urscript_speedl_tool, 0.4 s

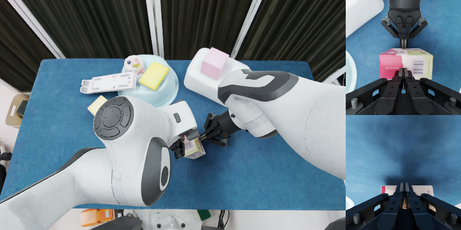R 113 716 193, -57 79 -20, 34 1 -94, 1. L 20 588 156, 33 93 15, 37 2 -93, 1. Camera 754, 0 93 36, 100 0 0

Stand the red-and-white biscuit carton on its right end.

speedl(in_tool([0.034, 0.001, -0.078, 0.01, -0.01, 0.00]), a=5) # right
rq_move(255) # right
speedl(in_tool([0.055, 0.001, 0.010, 0.00, 0.01, -0.01]), a=5) # left
rq_move(255) # left
